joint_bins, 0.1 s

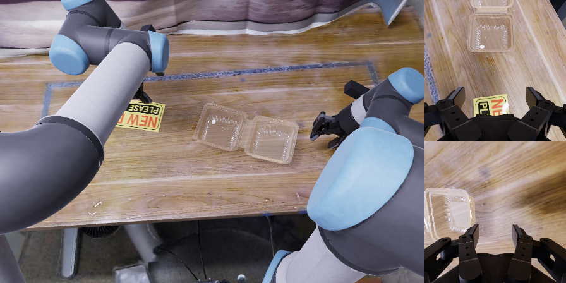R joints -214 -85 128 -127 -69 -15, 455 -290 90, 12 35 -93, -32 -87 -37, 47. L joints -193 -67 91 -110 -116 99, 598 144 177, -16 -41 -90, -93 36 0, 85. Camera -18 32 965, 49 -3 -87, -7 -100 -1

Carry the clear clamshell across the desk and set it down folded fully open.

133 128 128 127 128 133 254 128 128 128 128 128 128 254
